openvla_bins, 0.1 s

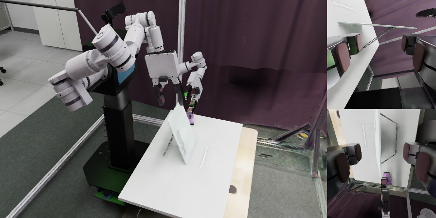R 44 -33 1495, 22 85 48, -90 -1 44, 101. L 148 -22 1744, -31 64 -71, -36 -77 -53, 101. Camera 1131, 0 -83 -56

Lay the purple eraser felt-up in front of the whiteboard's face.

128 128 128 128 128 128 255 130 130 133 123 135 115 252
